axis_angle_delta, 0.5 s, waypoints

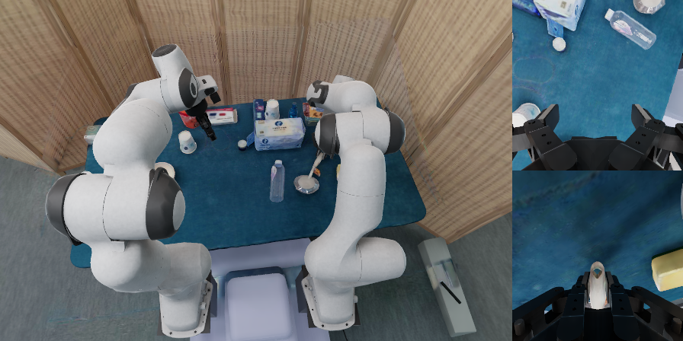R 522 -300 39, -56 22 -80, -51 -85 13, 18. L 473 149 297, -7 -23 -97, -92 -37 15, 85. Camera -186 15 1154, 50 -2 -87, -4 -100 0

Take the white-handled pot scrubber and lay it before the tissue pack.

right position: 0.1 -0.1 -0.3; rotation: -0.62 0.68 -0.39 0.3; gripper: 0.0
left position: 0.3 0.0 -0.1; rotation: 0.22 0.35 0.91 0.2; gripper: 8.5
